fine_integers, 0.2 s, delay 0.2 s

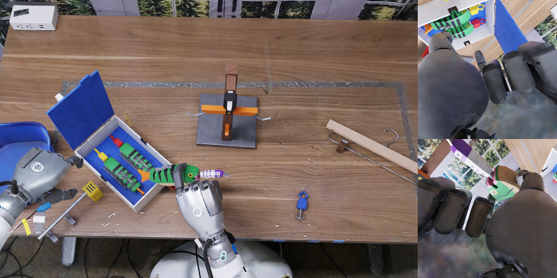R 402 94 183, 85 -5 -52, -52 -12 -84, 44, tips -75 -135 228, -75 -191 230, -35 -148 128, -15 -150 123, 1 -156 118. L 391 357 211, 25 -5 -97, 96 -15 25, 48, tips -61 142 222, -61 199 222, -27 155 120, -5 155 118, 13 161 109. Camera 53 51 1195, 40 -1 -92, -1 -100 0
40183,9397,18322,-17069,15505,-10015,4380,-7527,-13504,22772,-7520,-19091,22951,-3475,-14785,12821,-1492,-15014,12289,109,-15629,11763,39081,35726,21075,22300,19035,2378,4775,-6126,14169,22190,-6079,19884,22208,-2706,15487,11981,-522,15504,11787,1297,16126,10916

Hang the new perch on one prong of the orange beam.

41237,10582,17034,-15532,14222,-10225,0,-7526,-13504,22773,-7512,-19073,22950,-3475,-14786,12821,-1492,-15014,12289,109,-15629,11763,39064,35709,21064,22293,19051,2365,4978,-6116,14196,22188,-6062,19840,22204,-2706,15487,11980,-523,15506,11785,1297,16126,10916
